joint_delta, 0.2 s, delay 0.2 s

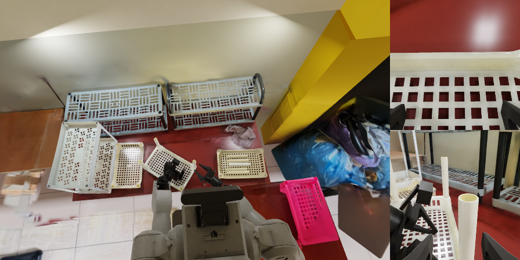R joints 23 -26 29 116 -11 8 10, 373 15 158, 70 71 1, 71 -70 -2, 43. L joints -24 4 0 -113 -25 33 42, 426 142 29, 60 -42 -68, -58 -81 -1, 87. Camera 80 45 1431, 39 -2 -92, -8 -100 -1

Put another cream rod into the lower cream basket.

R450530512471509476498502 L498501500506496509498501
